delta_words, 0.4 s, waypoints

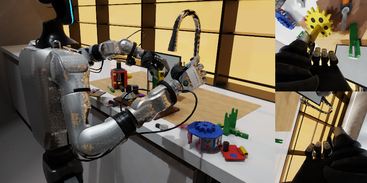R 144 142 671, 2 -26 97, -94 33 11, 24, tips -6 -76 142, -4 -116 143, 3 -82 91, 19 -84 92, 32 -91 85. L 85 229 812, 28 81 -52, 92 -6 39, 18, tips -1 86 136, -1 120 139, 6 89 85, 19 95 84, 32 100 78. Camera 378, 0 33 94, 100 0 0

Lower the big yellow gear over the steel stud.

R right 0 open 4t500499500 L down 3 away 1 tipaway 0 close 18t500500500
